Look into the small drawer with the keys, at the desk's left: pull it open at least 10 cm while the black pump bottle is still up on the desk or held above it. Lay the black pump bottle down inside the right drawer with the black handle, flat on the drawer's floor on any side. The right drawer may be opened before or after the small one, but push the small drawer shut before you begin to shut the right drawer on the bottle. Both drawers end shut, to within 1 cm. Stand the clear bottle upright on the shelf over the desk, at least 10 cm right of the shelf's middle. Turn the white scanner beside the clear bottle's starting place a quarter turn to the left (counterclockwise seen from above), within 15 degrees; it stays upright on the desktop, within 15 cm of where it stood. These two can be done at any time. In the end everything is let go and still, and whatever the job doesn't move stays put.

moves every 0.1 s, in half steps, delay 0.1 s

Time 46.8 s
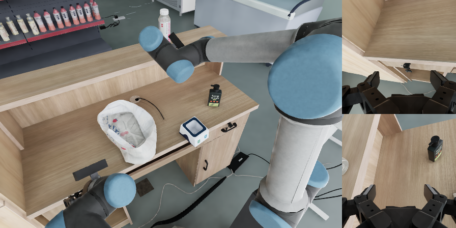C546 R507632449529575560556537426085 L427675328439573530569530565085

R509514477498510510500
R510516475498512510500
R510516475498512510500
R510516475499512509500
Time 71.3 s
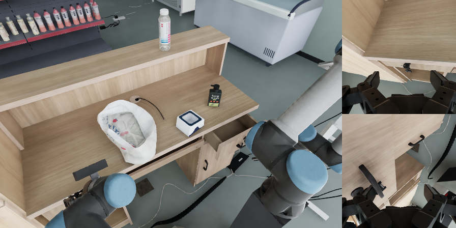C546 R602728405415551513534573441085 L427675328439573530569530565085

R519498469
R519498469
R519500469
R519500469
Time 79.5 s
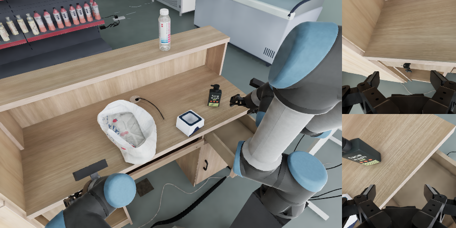C546 R583677432482585549592533478085 L427675328439573530569530565085

R473494518511500488500
R480496515509500491500
R478496514510500490500
R475494514511500488500
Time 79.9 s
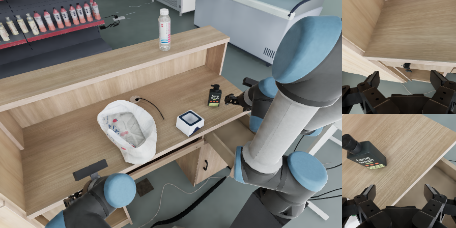C546 R579677435487583554594528480085 L427675328439573530569530565085

R470494515514500488500
R473494515514500488500
R473496515514500488500
R473494515514500488500
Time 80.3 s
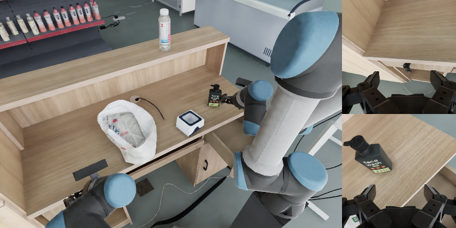C546 R574676437494579561596522481085 L427675328439573530569530565085

R471494514514500488500
R472494512514500488500
R472496512514500488500
R475496512514500488500
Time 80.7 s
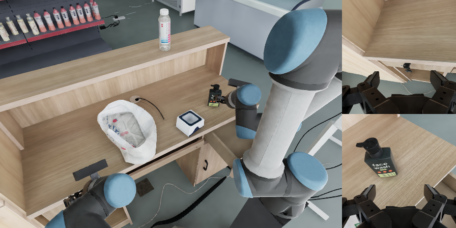C546 R569675440500574567597516483085 L427675328439573530569530565085

R478496511512500489500
R480496508510500490500
R483498507509500491500
R483498507509500491500
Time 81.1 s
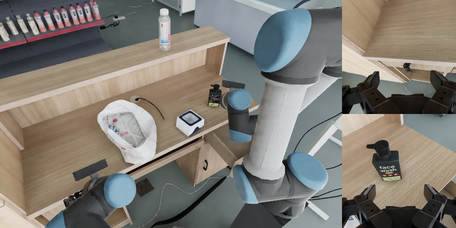C546 R565674441504569572598510484085 L427675328439573530569530565085

R485498507509500494500
R485496507506500495500
R487496505506500495500
R488498506506500495500
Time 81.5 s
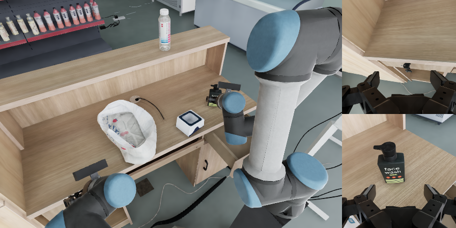C546 R562674442507566575599507485085 L427675328439573530569530565085

R491498503506500495500
R493498503
R493498503504500498500
R495500504504500498500
